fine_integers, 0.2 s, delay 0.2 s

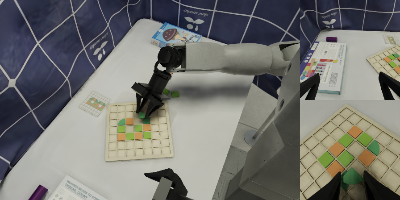R 484 65 44, 15 70 -70, 95 -29 -9, 34. L 353 336 177, 93 0 -36, 1 -100 1, 89. Camera 274 453 757, 24 -52 -82, -90 -43 0
48447,6454,4424,-20301,-14465,-7779,3437,35263,33579,17707,25881,240,17675,8920

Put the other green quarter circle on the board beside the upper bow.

48899,7117,3362,-20348,-14451,-7806,2746,35138,33940,17674,25860,291,17754,8919
